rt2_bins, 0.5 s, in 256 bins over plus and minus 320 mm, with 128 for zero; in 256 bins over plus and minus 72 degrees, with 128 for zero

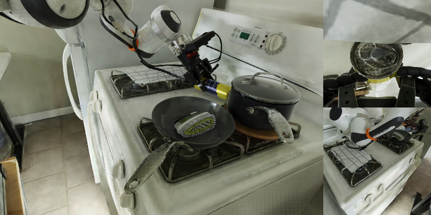R 803 87 32, 31 -62 -72, 95 23 21, 58. Camera 234 -362 354, 51 68 -53, 81 -58 4

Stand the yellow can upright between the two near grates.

0 127 128 143 137 120 117 207
